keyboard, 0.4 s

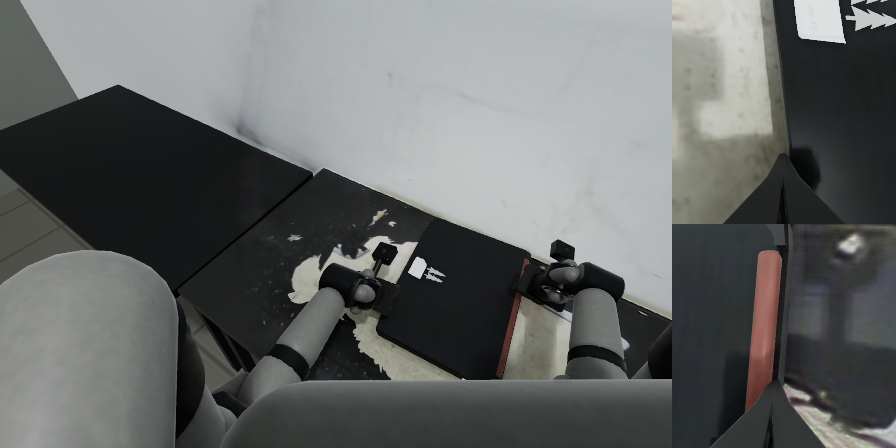R 448 689 436, 2 83 55, 86 26 -43, 0. L 116 686 409, 50 79 35, 79 -25 -57, 0. Base. Camera 708, 0 73 68, 100 1 0

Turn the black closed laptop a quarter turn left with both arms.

R> d1 w2 q2 l1 L> a1 s15 k1 q2
